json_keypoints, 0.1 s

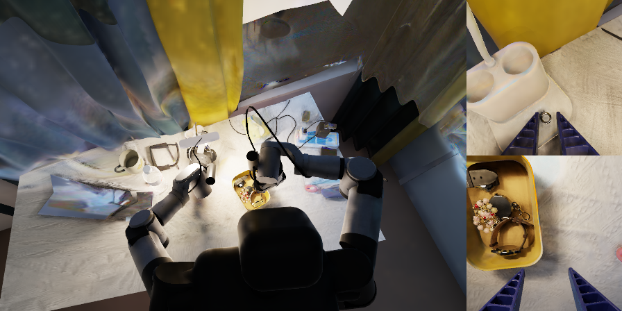R 336 -101 117, 2 -6 -100, 37 -93 7, 50. L 580 154 29, 80 -7 -60, -20 -97 -14, 22. Camera 26 57 1308, 36 -2 -93, -9 -100 -1
{"right": {"points": [332.9, -93.6, 237.0, 323.0, -68.7, 115.0, 348.6, -133.4, 119.6]}, "left": {"points": [484.8, 163.0, 101.3, 576.3, 133.9, 26.3, 584.6, 174.3, 32.3]}}

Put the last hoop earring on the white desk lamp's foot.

{"right": {"points": [333.1, -93.4, 236.8, 322.9, -68.1, 114.7, 348.9, -133.6, 119.4]}, "left": {"points": [484.9, 163.6, 103.4, 576.4, 134.1, 28.6, 584.8, 175.1, 34.7]}}
